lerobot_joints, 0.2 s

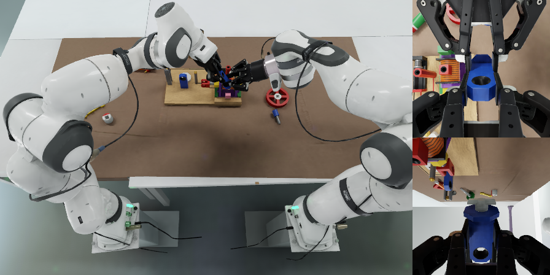R joints 30 -11 -8 -136 76 128 65, 448 -60 227, 6 87 -49, -100 6 -1, 33. L joints -70 1 25 -111 -31 128 71, 450 -41 250, -2 -50 -87, -100 7 -2, 33. Camera -179 1 1049, 42 2 -91, 0 -100 -2
{"right_j1.pos": 30.1, "right_j2.pos": -10.8, "right_j3.pos": -8.1, "right_j4.pos": -136.1, "right_j5.pos": 76.0, "right_j6.pos": 127.7, "right_j7.pos": 65.3, "right_grip.pos": 37, "left_j1.pos": -70.0, "left_j2.pos": 0.6, "left_j3.pos": 24.8, "left_j4.pos": -111.2, "left_j5.pos": -30.7, "left_j6.pos": 127.6, "left_j7.pos": 70.8, "left_grip.pos": 38}

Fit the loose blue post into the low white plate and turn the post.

{"right_j1.pos": 30.0, "right_j2.pos": -10.7, "right_j3.pos": -7.9, "right_j4.pos": -135.9, "right_j5.pos": 75.4, "right_j6.pos": 127.8, "right_j7.pos": 66.0, "right_grip.pos": 53, "left_j1.pos": -70.0, "left_j2.pos": 0.5, "left_j3.pos": 24.7, "left_j4.pos": -111.2, "left_j5.pos": -30.6, "left_j6.pos": 127.6, "left_j7.pos": 70.6, "left_grip.pos": 0}
